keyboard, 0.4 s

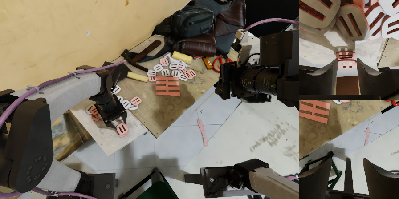R 262 422 257, -13 78 61, 97 -1 22, 61. L -101 590 185, 11 99 -12, 84 -3 55, 37. Camera 619, 3 89 45, 100 -3 0

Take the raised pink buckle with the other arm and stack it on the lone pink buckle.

R> x1 L> x37
